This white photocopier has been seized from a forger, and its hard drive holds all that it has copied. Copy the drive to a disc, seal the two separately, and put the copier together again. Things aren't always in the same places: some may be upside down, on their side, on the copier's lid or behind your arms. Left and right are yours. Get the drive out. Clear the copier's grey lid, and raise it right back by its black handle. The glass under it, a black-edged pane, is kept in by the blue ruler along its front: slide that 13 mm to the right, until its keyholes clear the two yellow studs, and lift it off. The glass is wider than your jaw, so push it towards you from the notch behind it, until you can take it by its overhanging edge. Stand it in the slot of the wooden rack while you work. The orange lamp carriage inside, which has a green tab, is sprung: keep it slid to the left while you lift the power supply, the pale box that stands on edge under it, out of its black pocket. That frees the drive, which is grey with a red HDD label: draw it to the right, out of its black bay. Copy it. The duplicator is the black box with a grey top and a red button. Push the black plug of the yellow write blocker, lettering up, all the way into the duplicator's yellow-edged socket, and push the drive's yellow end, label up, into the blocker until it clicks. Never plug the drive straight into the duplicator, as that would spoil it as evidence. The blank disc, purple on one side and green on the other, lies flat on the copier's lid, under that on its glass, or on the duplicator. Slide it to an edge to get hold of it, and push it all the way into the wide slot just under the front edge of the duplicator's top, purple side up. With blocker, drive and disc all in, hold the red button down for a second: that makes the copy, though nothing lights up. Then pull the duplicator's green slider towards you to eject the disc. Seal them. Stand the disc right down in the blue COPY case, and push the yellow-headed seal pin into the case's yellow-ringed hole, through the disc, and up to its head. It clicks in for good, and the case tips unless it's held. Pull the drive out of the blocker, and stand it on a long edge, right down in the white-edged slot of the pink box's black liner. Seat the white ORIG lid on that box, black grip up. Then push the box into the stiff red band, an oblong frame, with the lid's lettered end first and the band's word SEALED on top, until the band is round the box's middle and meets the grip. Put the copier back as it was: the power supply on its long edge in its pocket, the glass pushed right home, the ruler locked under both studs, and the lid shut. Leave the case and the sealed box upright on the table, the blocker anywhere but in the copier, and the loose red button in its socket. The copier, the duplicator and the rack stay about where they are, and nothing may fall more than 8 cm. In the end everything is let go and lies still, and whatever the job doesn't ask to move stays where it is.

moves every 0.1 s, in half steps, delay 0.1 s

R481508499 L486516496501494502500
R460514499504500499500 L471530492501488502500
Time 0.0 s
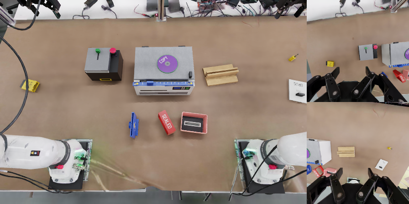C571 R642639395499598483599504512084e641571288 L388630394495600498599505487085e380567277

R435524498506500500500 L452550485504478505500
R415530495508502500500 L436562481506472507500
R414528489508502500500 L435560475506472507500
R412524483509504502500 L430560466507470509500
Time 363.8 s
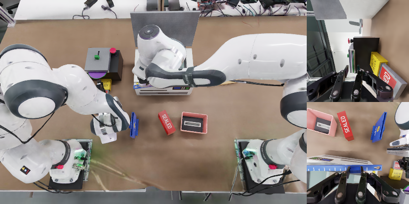C571 R493694346498600496401498486036e595590293 L417709358476500597499600500031e420590300

R502492520509532495490
R502494514505532496490
R502498506503528497490
R502500501501526498490
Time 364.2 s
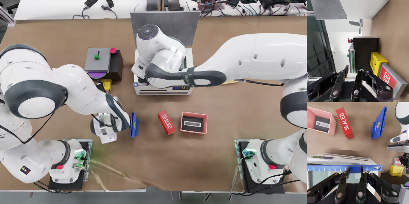C571 R493693348499600500401499490036e594590293 L417709358476500597499600500031e420590300

R502502501499522498490
R502502501499518498490
R502500501499512498490
R502500501500508500490
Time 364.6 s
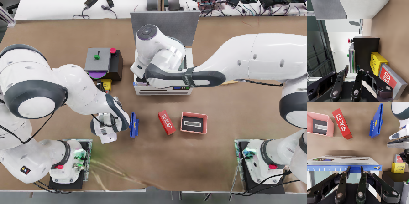C571 R493693348500600500400500498036e594590293 L417709358476500597499600500031e420590300

hold
hold
hold
hold
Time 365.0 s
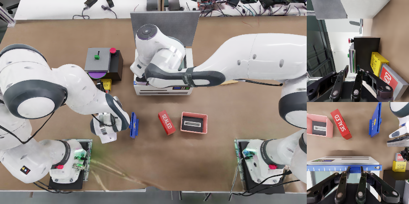C571 R493693349500600500400501501036e594590293 L417709359475500597499600500031e420590300

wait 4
R502504499
R502510501
R504512501
R505516503501502502490
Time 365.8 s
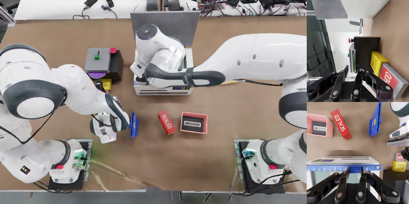C571 R494693349500600500400500501036e594590293 L416708358475500597499600500031e420590300

R507520502
R504520501
R504514499
R502510499
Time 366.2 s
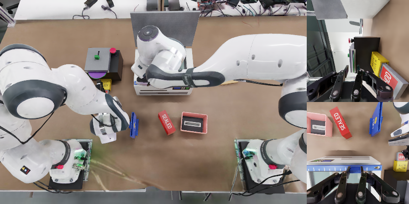C571 R494695349500600500400500501036e594590294 L417709358476500597499600500031e420590300

R502506499
R502506499
R502506499
R502504499
hold
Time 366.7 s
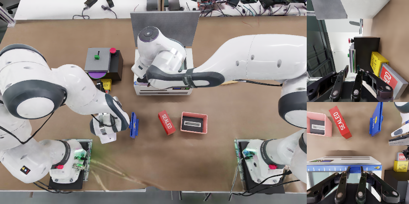C571 R494696349500600500400500501036e594590294 L417709358476500597499600500031e420590300

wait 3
R502502499
R502504499
R501508498
R501508498
R499512498
